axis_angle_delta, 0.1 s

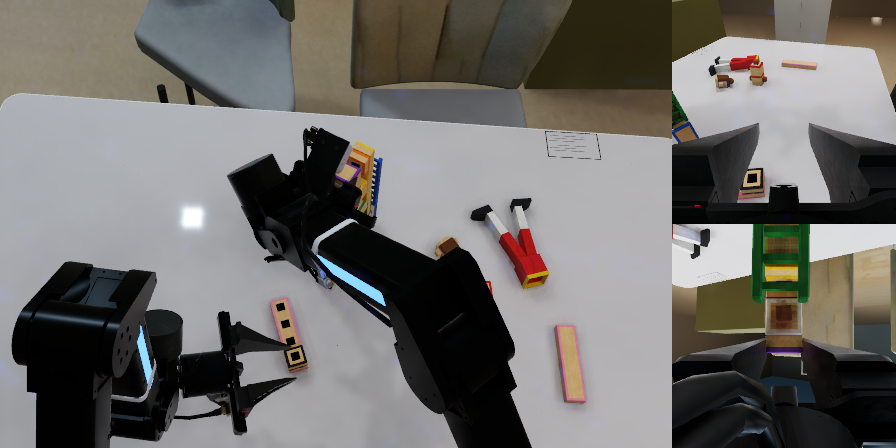R 534 -47 250, 73 -48 -48, 54 84 -2, 31. L 290 44 150, 18 -94 -29, -98 -19 -1, 46. Camera 6 -11 1023, 50 -2 -86, -4 -100 1

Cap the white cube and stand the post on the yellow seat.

right position: 0.0 0.0 -0.1; gripper: 5.0
left gripper: 4.7
